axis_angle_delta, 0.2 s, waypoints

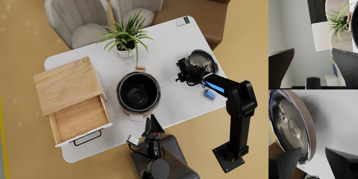R 484 -324 141, 29 -47 -84, 5 88 -47, 50. L 301 67 437, 95 -32 -6, -1 16 -99, 70. Camera 271 151 1064, 26 -11 -96, -39 -92 0

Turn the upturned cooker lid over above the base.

right position: 0.0 0.0 0.0; rotation: 0.35 -0.89 -0.29 0.2; gripper: 5.0
left position: -0.3 -0.5 1.5; rotation: -0.59 -0.51 -0.62 3.8; gripper: 7.1
